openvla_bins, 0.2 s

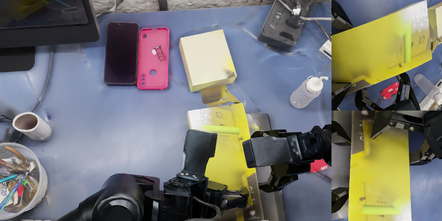R 193 114 796, -40 31 86, -14 -95 28, 81. L 112 155 770, 47 -2 88, 87 17 -46, 94. Camera 860, 0 -28 -96

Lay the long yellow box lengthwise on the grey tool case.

150 132 129 127 132 140 192 147 130 131 128 132 141 215
